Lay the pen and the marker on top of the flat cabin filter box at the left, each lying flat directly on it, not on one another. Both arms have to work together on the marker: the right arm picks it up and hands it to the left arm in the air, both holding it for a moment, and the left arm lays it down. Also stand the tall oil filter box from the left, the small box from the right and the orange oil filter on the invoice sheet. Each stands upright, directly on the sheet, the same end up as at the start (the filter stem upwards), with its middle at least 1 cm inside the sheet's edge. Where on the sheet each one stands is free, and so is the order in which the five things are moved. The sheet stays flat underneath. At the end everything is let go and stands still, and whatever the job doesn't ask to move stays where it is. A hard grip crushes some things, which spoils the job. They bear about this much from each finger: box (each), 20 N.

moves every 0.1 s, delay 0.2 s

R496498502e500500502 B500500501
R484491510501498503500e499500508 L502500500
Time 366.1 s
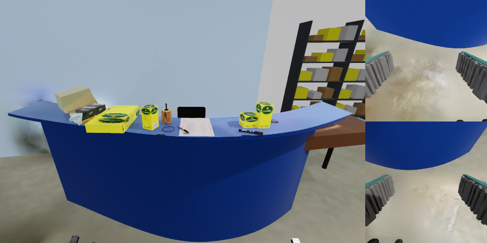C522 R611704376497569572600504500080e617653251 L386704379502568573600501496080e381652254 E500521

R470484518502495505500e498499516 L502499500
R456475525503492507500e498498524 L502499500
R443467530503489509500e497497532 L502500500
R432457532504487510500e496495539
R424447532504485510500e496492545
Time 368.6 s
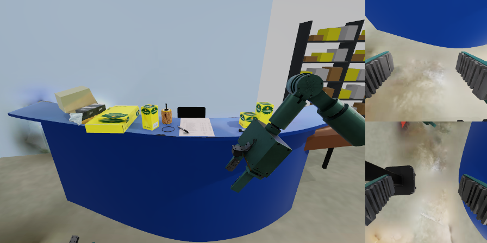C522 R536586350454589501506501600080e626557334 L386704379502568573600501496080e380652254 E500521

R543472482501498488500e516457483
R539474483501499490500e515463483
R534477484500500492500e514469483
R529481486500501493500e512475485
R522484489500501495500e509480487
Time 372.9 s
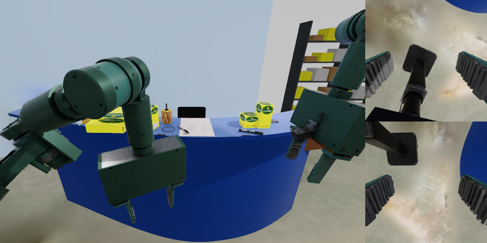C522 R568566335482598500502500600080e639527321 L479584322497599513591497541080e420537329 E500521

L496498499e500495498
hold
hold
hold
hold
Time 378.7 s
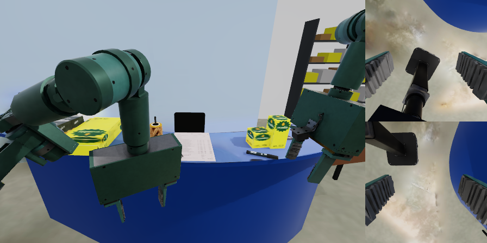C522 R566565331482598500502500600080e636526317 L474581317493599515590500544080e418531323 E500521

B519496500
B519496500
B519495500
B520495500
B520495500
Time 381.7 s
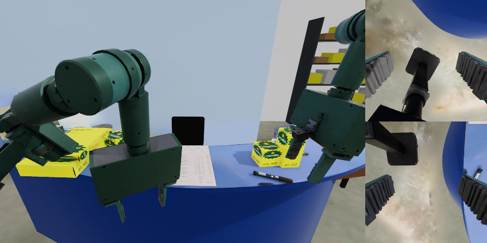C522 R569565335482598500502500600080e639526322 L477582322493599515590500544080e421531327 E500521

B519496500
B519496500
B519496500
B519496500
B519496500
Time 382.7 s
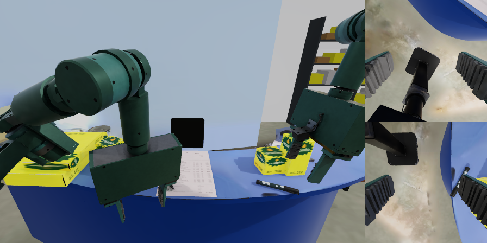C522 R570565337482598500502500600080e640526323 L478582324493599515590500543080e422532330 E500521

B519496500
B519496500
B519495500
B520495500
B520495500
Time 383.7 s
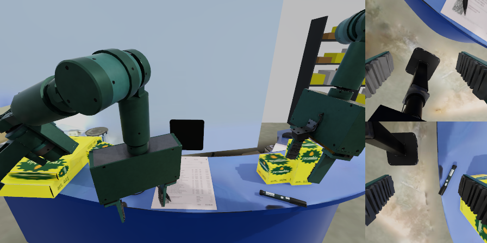C523 R570565337482598500502500600080e641526324 L479582323493599515590500544080e423532329 E500521

B519496500
B519496500
B519496500
B519496500
B519496500
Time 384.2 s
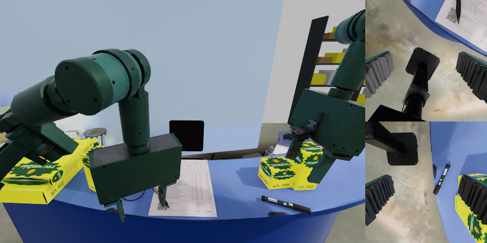C522 R570565336482598500503500600080e640526322 L478581323493599515590500543080e422531329 E500521

B519496500
B519496500
B519496500
B519496500
B519496500
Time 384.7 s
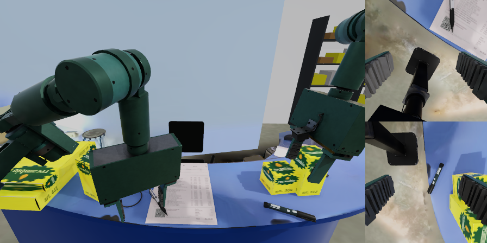C523 R569567336482598500501500600080e639528322 L477584322493599515590500544080e421533327 E500521

B519496500
B519495500
B519495500
B519495500
B519496500
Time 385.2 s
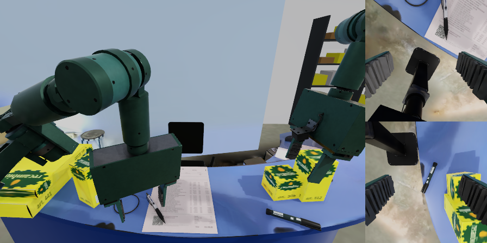C522 R568568334482598500503500600080e638529319 L476585321493599515590500543080e420535328 E500521

B519496500
B520496500
B520496500
B520496500
B519496500
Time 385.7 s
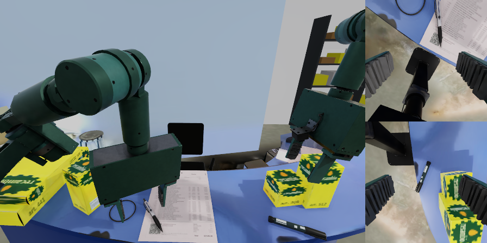C522 R571566339482598500502500600080e641527325 L479583326493599515590500543080e423532332 E500521

B519496500
B519496500
B519496500
B519496500
B519496500
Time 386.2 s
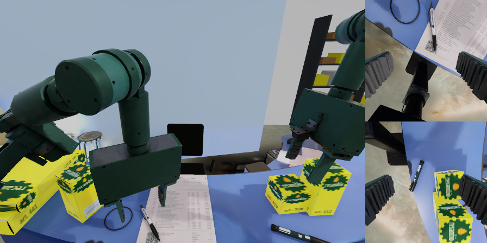C522 R573567339482598500502500600080e644528325 L482583325493599515590500544080e425533330 E500521

B519496500
B519496500
B519496500
B519496500
B519496500
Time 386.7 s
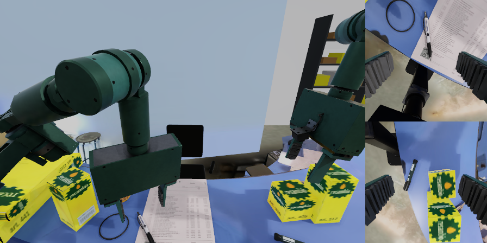C522 R571565335482598500501500600080e641526322 L479581321493599515590500544080e423531327 E500521

B519495500
B519495500
B519495500
B520496500
B520496500
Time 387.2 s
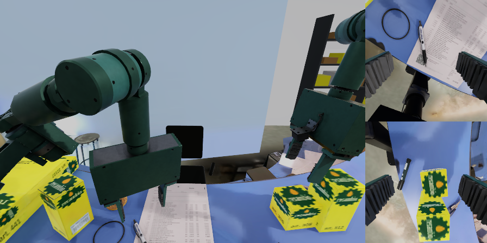C522 R568564334482598500501500600080e638525321 L476581320493599515590500544080e420530325 E500521

B520496500
B514497500
B509497500
hold
hold
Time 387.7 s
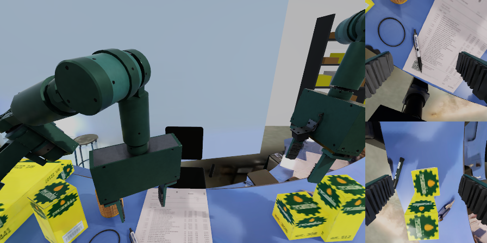C521 R568565336482598500502500600080e638527322 L476582322493599515590500544080e420532327 E500521

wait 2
R505523501501497494500e499504502
R517565498501489484500e501513506
R522573495500487483500e502515507
R512537496499494492500e502508503
R502507499
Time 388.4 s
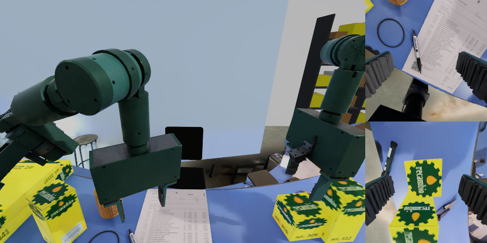C521 R574586334499600499490501599080e639529323 L476582322493599515590500544080e420532327 E500521

hold
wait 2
L500505500499499499500e496501502
L498519497497496497500e486504507
L494534493493494495500e475509511
L490542488490493494500e468512513
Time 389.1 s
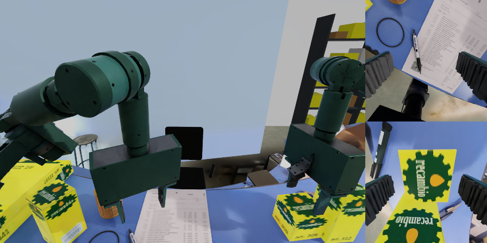C521 R574588334500600499489501599080e639531324 L476584321494599514589499545080e418532328 E500521

L488539486490492496500e470512511
L491526489493494498500e481508507
L496511495497498499500e492503503
L499502499
hold
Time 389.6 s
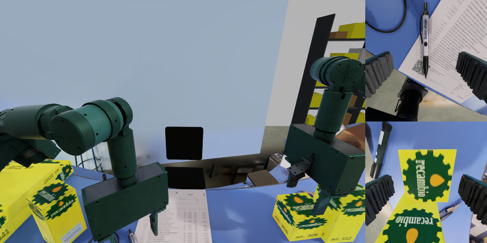C521 R574588334500600499489501599080e639531324 L472601316500600500583500555080e407537333 E500521

hold
hold
R500502501 L500502500500500500460
R501504501 L501504500500500500460
R500504501 L501504501500500500460
R500504501501499500500 L501504501500500500468
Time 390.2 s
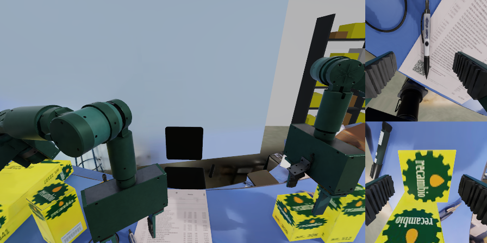C521 R574588334500600499489501599080e639531324 L472601315500600499583500555066e406537333 E500521

R500504500 L501505500500500500480
R501504500 L501505500500500500491
R501503501 L500502500
hold
hold
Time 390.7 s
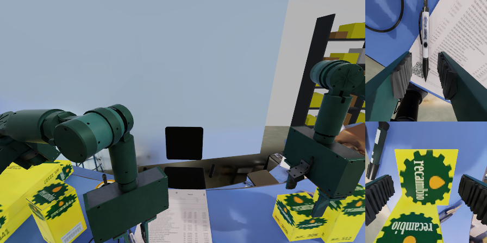C521 R574590334500600500488500599080e640532324 L472603316500600499584500555031e407538333 E500521

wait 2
R500501500 L501501500
R500502500499501499500 L501503500
R500504500 L500504500
R500505500 L500504500
R500505500 L500504500
R500504500 L500504500
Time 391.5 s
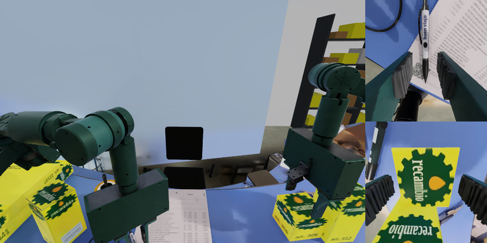C521 R574591334500600499488501599080e640533324 L472605316500600499584500555030e407539334 E500521

R500504500 L500504500
R500505500 L500504500
R500505500 L500504500
R500505500 L500505500
R500505500 L500505500e498497499
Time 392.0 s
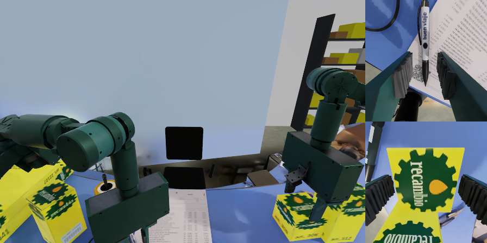C521 R574594334500600499488501599080e640534325 L472607315500600499584500555030e407540334 E500521

R500504500 L500504501e498496499
R500504500 L500503501
R501505500 L500504500
R501505500 L500504500
R500505500 L500504500
